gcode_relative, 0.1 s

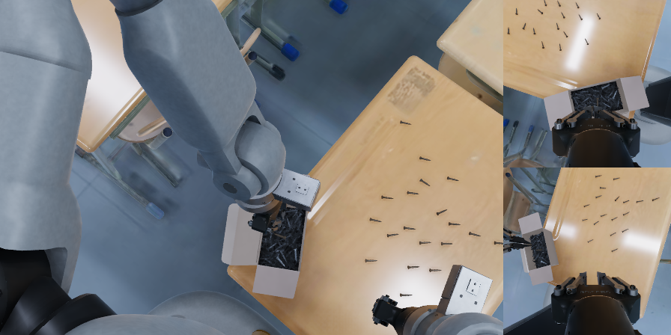R 278 -98 144, 12 21 -97, 29 -94 -17, 20. L 290 114 73, 7 -20 -98, -95 -32 0, 6. Camera 107 20 1029, 23 20 -95, 65 -76 0

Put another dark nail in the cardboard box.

T1 G91 G1 X0.0 Y0.0 Z0.0 A0.0 B0.0 C0.0 S20.1
T2 G91 G1 X1.0 Y0.1 Z-3.7 A0.0 B0.1 C0.2 S0.0
